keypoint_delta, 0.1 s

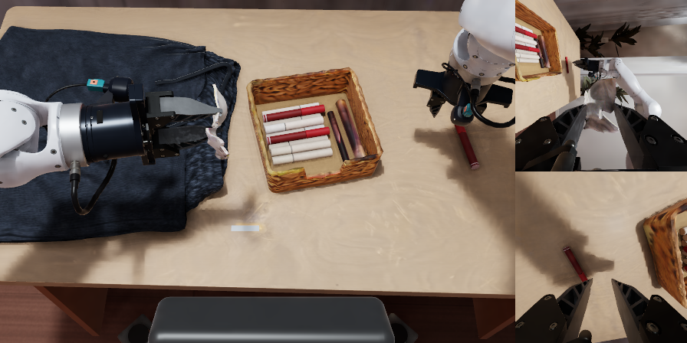R 298 763 525, -1 99 12, -97 -4 25, 27. L -60 577 384, 99 9 14, 9 -100 1, 38. Camera 851, -1 88 48, 100 1 0

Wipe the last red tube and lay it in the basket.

R525504500505500509494500498 L500500500497538500503462500
